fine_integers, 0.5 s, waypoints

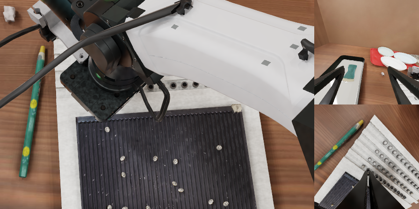R 263 19 36, 11 10 -99, 73 -69 1, 5. L 243 265 178, 100 5 -9, 6 -99 11, 95. Camera 4 8 730, 33 -7 -94, 1 -100 7
26344,1883,3642,-28328,-12216,-2160,460,24330,26496,17773,22744,1824,20912,9540

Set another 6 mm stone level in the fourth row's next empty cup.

26714,2407,3754,-28142,-12563,-2018,88,24330,26498,17783,22731,1821,20929,9540
